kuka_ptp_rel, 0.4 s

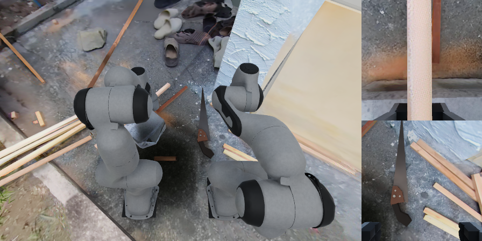R joints 0 -39 0 -159 -1 120 45, 327 -225 307, 0 -1 -100, 0 -100 1, 78. L joints 0 8 0 -145 -1 152 88, 459 224 125, -1 -1 -100, -66 -75 1, 22. Camera -193 34 1156, 47 -2 -88, 1 -100 2

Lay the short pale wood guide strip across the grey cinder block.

L: PTP_REL {A1 -0.09, A2 1.49, A3 -0.06, A4 -0.25, A5 -0.05, A6 1.77, A7 -0.07}
L: GRIP(0.0)
